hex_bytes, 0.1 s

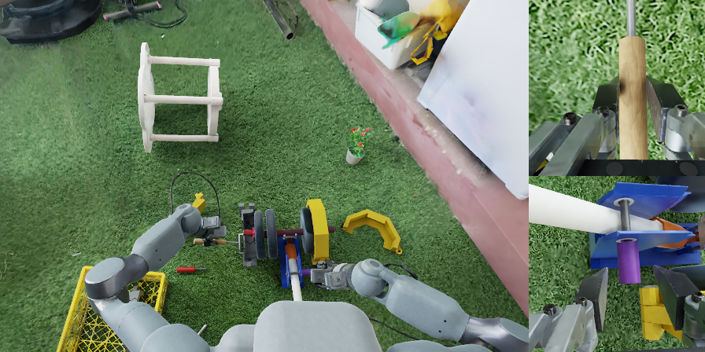R 158 1266 217, -42 89 20, -6 -25 97, 39. L -212 1413 371, 22 98 0, 7 -2 -100, 20. Camera 1472, -1 90 43, 100 1 0

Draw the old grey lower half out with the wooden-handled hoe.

8008008008008008009BF7687FF7E2800800800FFF
